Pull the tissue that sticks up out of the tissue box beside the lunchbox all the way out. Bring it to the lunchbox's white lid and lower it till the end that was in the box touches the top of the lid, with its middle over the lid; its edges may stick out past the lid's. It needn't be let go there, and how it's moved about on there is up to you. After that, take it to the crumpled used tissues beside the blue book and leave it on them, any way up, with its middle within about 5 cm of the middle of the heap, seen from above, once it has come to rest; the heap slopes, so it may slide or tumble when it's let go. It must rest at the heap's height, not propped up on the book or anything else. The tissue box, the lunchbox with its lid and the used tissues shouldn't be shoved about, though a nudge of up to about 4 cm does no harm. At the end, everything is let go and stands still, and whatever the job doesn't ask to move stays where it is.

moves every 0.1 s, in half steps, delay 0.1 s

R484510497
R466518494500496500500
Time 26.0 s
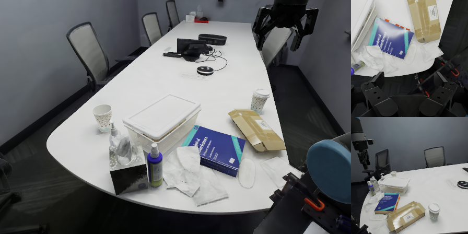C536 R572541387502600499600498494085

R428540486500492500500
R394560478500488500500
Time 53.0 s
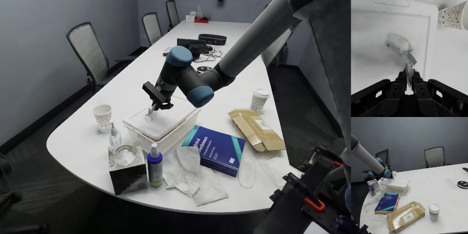C536 R482616425468588536428453551007

R502522499
R502514499
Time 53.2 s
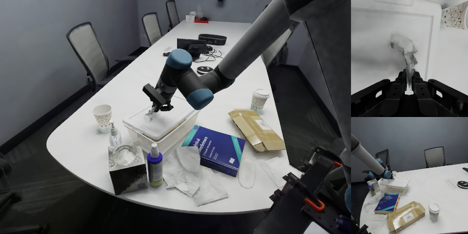C536 R482617426468588536428453551007

R502510499
R499506498
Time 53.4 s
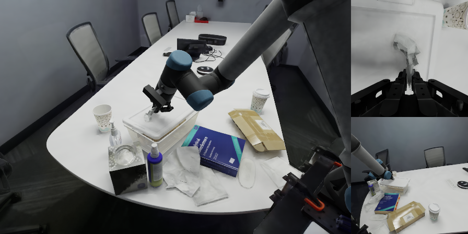C536 R483619426468588536428453551007

hold
hold
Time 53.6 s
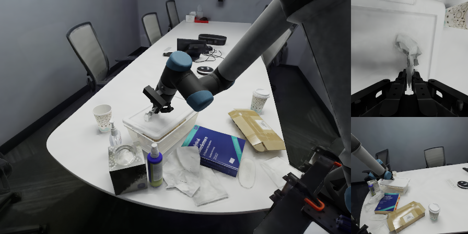C536 R483619425469588536428453551007

hold
R498496501
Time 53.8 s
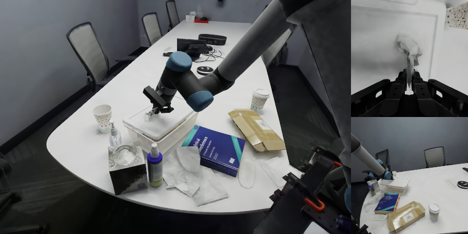C536 R483620425469588536428454551007

R498496501
R498496501
R498496501
R498496501
R498496501
R501476497
R504458494
R515428480
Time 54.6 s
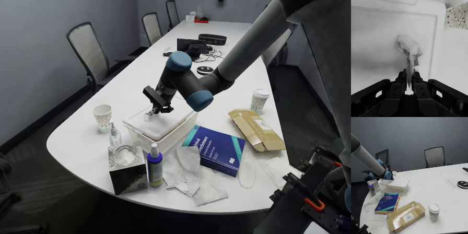C536 R483619425469588536428454551007

R526404464
R549408431491498490493
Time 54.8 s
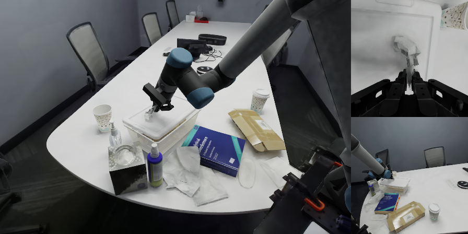C536 R483615425469588536428453551007

R570422401481496481493
R593448368472494471493
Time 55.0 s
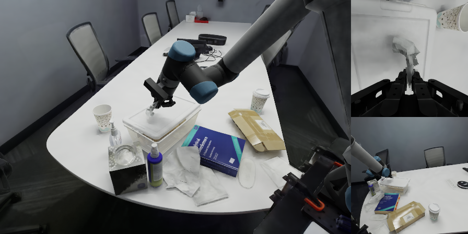C536 R485609422469589535427455551007

R609472344466494467493
R620488328463494464493
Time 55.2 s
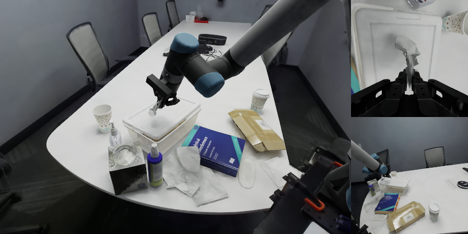C536 R490606415474592530424461553007

R625498318460492463493
R624514322458492461493
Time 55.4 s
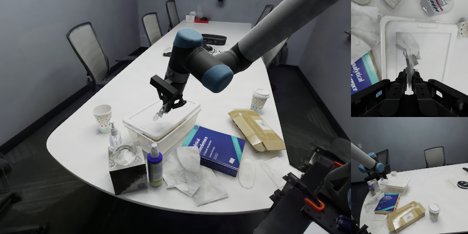C536 R497605405480595522421471554007

R620528328458492461493
R602564355466494467493
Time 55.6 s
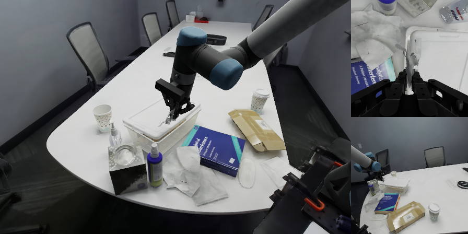C536 R504605394488598514419482555007

R586594377473496475493
R560624415484496484493
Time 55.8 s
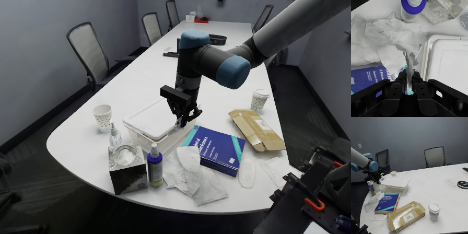C536 R511608385495600506417493555007

R540646443491498490493
R524644465494498496493
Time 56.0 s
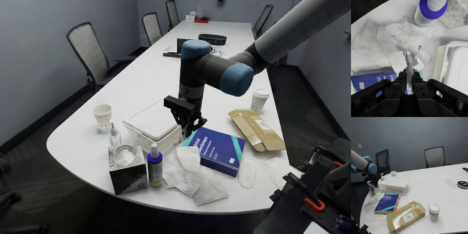C536 R514615379499600502416498555007

R515636480
R511616488
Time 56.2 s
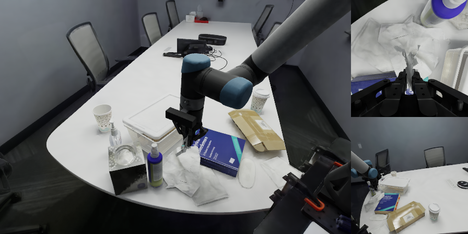C536 R516623377500600501416499554007

R508598491
R506582494
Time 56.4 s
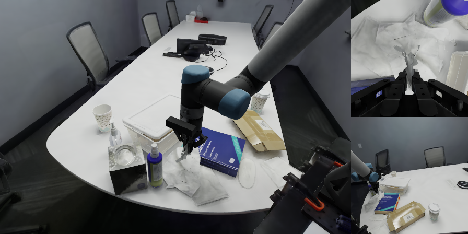C536 R516630376500600500416500554007

R504568494
R505550496
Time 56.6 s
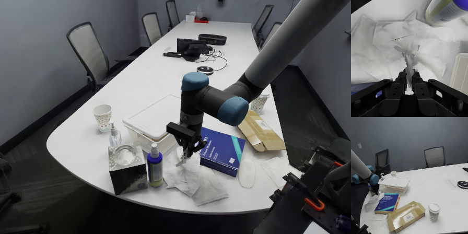C536 R516635376500600500416500554007

R505534496
R505522496
